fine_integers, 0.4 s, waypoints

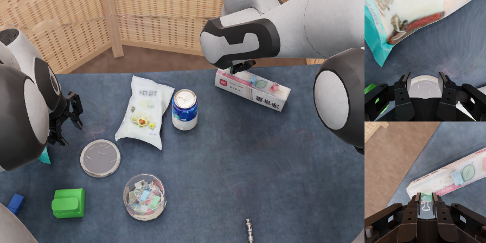R 593 -102 101, 4 0 -100, -81 -59 -3, 18. L 431 311 63, -12 -17 -98, 81 -59 1, 46. Camera -51 50 1017, 47 -2 -88, -4 -100 0
59286,-10234,10068,-27797,14207,-490,1751,43137,31093,6326,27000,13674,-2786,4576

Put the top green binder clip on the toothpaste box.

59478,-10449,8915,-27816,14191,-528,771,43133,31096,6326,27002,13681,-2760,4578
